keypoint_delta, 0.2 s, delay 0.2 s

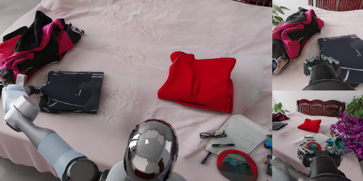R 548 1218 537, -6 55 83, 100 -2 8, 103. L -523 1440 1159, 15 71 69, 98 1 -22, 15. Camera 1490, 0 78 62, 100 0 0

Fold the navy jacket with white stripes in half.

L500501499571501484428500516
